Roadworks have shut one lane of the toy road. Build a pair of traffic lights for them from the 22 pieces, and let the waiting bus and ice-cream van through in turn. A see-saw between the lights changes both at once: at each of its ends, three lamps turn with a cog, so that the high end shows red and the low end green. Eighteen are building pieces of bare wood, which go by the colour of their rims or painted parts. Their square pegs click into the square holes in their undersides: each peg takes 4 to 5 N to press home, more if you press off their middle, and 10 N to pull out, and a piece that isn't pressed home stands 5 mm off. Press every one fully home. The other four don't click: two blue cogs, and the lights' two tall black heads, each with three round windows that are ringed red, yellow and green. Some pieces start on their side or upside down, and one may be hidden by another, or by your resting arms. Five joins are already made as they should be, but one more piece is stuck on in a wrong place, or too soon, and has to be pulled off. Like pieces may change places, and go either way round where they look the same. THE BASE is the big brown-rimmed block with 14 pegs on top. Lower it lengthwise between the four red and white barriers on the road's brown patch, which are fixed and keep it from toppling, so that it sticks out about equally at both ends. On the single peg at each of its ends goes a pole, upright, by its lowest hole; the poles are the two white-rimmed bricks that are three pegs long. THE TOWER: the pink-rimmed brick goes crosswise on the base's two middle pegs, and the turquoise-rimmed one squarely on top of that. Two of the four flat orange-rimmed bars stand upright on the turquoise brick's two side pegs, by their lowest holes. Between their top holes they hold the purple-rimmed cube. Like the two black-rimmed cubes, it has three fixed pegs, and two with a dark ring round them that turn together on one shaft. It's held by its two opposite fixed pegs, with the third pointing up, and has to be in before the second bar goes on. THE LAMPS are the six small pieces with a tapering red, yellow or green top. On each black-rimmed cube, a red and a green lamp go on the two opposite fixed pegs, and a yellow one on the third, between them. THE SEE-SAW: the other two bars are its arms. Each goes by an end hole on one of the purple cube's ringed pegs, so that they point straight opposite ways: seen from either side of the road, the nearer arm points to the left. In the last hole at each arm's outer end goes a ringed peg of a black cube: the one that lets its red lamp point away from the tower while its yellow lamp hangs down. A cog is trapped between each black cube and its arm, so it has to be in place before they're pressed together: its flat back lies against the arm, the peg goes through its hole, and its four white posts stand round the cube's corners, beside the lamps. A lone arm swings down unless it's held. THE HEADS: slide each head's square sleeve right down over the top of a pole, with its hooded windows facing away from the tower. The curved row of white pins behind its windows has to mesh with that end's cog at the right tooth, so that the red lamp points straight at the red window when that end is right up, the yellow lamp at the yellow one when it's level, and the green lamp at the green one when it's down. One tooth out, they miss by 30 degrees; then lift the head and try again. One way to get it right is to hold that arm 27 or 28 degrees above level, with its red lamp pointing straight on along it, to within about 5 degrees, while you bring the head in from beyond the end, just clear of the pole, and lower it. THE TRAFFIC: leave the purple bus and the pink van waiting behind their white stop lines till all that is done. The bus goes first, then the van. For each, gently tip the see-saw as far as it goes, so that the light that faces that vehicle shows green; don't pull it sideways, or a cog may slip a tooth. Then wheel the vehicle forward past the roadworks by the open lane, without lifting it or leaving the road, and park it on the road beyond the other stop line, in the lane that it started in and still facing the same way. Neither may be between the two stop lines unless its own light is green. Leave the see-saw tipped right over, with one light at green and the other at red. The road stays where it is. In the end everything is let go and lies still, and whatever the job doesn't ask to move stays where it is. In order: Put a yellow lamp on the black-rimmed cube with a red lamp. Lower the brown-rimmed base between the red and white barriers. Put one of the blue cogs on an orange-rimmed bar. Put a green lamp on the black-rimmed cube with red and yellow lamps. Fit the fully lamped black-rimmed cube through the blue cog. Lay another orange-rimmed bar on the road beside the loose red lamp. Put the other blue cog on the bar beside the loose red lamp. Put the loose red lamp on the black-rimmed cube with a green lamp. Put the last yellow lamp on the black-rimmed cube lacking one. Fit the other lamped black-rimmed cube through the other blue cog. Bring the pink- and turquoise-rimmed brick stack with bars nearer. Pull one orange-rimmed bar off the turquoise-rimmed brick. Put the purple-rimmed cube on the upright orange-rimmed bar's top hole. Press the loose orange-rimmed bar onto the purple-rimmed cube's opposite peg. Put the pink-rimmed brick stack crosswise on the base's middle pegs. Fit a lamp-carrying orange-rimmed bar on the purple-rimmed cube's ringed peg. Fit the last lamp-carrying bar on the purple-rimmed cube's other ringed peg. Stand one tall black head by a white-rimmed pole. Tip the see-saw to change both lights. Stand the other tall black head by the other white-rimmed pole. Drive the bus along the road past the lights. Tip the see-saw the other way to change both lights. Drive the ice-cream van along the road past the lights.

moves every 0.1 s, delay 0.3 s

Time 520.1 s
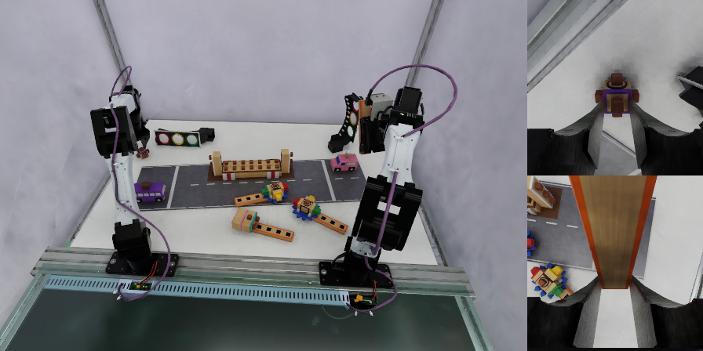C544 R577649434485563576598500519031 L375697500469591528569501573028

L501501500
L500501500
L500501500500499500473
L501501500500499500473
L501501500500499500483
L501501500500500500489
L501501500500500500489
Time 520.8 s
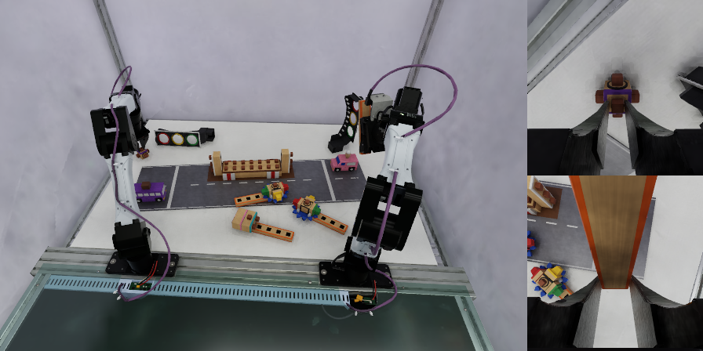C544 R577649434485563576598500519031 L374697500469591528569501573015

L501501500500500500489
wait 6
R496502506500500503490 L501497500
R492504511501501505490 L501492500
R482507522502502511490 L503482500
R474509531504503515490 L505472501501501499490
R473512529503503515490 L505469501
R471514529503504518490 L512461505505504500490
